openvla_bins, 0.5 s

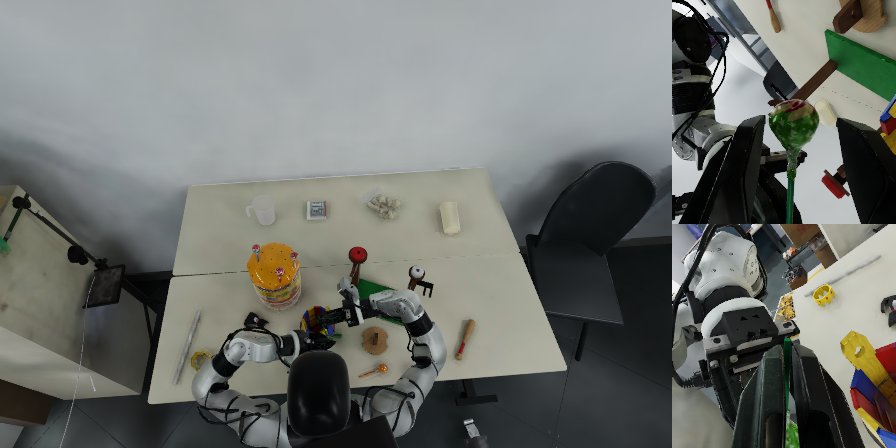R -37 243 948, -97 25 5, -2 -27 96, 3. L -22 299 967, 86 5 50, -50 -6 87, 39. Camera 1159, 0 -57 -82

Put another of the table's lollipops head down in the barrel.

123 123 135 158 153 141 0 82 129 133 103 130 99 122
